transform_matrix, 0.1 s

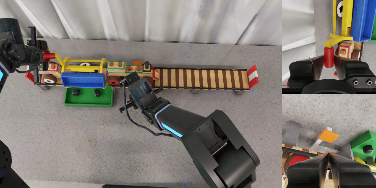R 414 25 85, 52 27 -81, -46 89 0, 0. L 515 327 217, 49 -4 -87, -87 4 -49, 20. Camera 150 3 845, 33 1 -94, -1 -100 -1
right matrix: -0.716 -0.464 0.522 0.414 -0.377 0.886 0.270 0.025 -0.587 -0.003 -0.809 0.085; gripper: 0.000
left matrix: -0.053 -0.872 0.487 0.515 -0.998 0.039 -0.040 0.327 0.016 -0.488 -0.873 0.217; gripper: 0.020

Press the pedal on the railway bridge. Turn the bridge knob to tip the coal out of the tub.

right matrix: -0.717 -0.464 0.521 0.414 -0.377 0.886 0.270 0.025 -0.587 -0.003 -0.810 0.085
left matrix: -0.053 -0.870 0.490 0.543 -0.999 0.043 -0.031 0.326 0.006 -0.491 -0.871 0.213; gripper: 0.000
